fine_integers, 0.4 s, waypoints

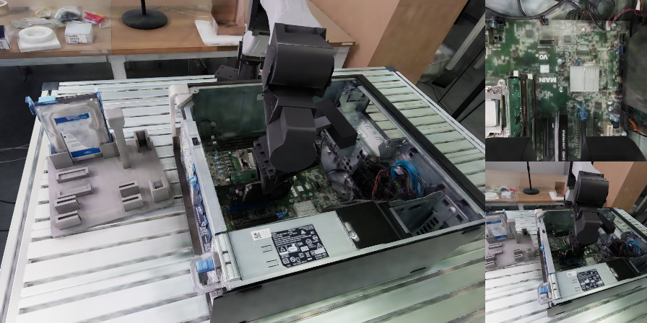R 446 154 92, -13 22 -97, 83 56 2, 12. Camera 799 167 512, -68 -12 -72, -29 95 12
44581,15433,9179,-13661,-25771,-1956,1206

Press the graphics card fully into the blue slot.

44563,15089,8361,-13852,-25773,-1831,0
